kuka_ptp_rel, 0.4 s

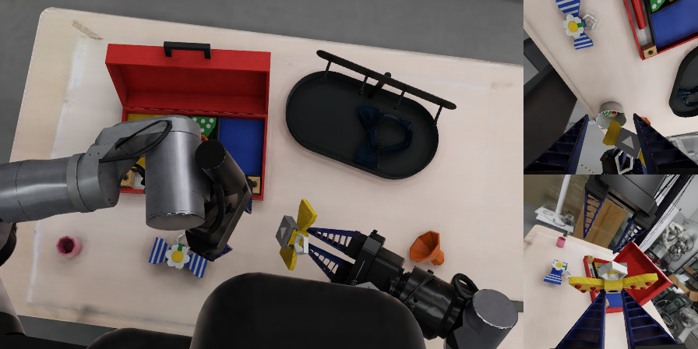R joints 9 -41 30 -97 -137 44 113, 234 -48 208, 33 94 -11, 82 -23 52, 22. L joints -46 46 -51 -124 66 89 -58, 233 62 224, -9 -19 -98, 94 -33 -2, 62. Camera 137 10 1222, 18 2 -98, 14 -99 0

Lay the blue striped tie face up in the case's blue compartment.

R: PTP_REL {A1 -2.40, A2 0.48, A3 -0.61, A4 1.25, A5 5.25, A6 2.53, A7 -9.81}
R: GRIP(0.0)
L: PTP_REL {A1 5.87, A2 1.76, A3 -4.63, A4 -1.75, A5 -9.15, A6 -2.51, A7 -2.84}
L: GRIP(62.4)
